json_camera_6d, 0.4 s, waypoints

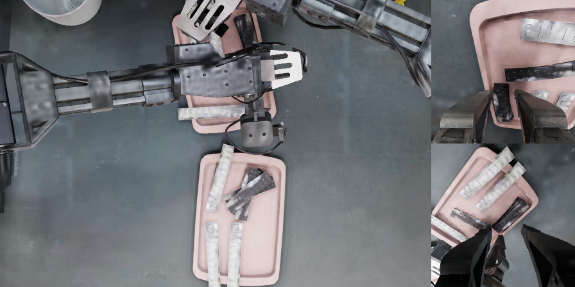R 17 -199 753, 4 5 100, 57 -82 2, 35. L 60 -137 831, 8 -22 97, -98 14 11, 29. Camera 854, -3 -5 -100
{"right": {"position": [0.017, -0.199, 0.753], "rotation": [-0.823, -0.564, 0.060, 0.566, -0.824, 0.017], "gripper": 0.035}, "left": {"position": [0.060, -0.137, 0.831], "rotation": [0.157, 0.965, 0.210, -0.984, 0.135, 0.114], "gripper": 0.029}}

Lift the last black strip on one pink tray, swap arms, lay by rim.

{"right": {"position": [0.014, -0.188, 0.761], "rotation": [-0.881, -0.469, 0.057, 0.471, -0.882, 0.023], "gripper": 0.034}, "left": {"position": [0.056, -0.105, 0.783], "rotation": [0.163, 0.964, 0.211, -0.983, 0.140, 0.121], "gripper": 0.029}}
